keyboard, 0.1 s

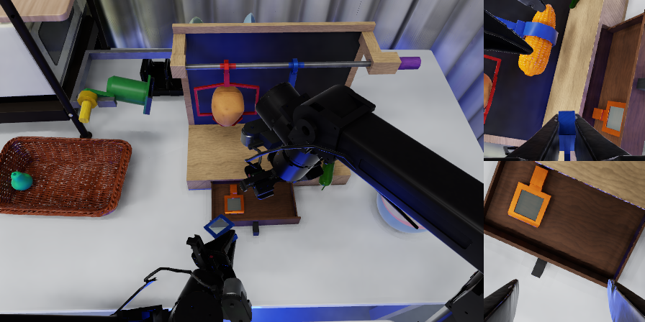R 77 539 303, -16 97 16, 90 8 44, 57. L -6 564 207, 39 23 89, 26 90 -35, 10. Camera 699, 2 84 55, 100 -3 0

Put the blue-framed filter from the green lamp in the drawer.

L> d12 f4 w6 i2 e2 j2 x10
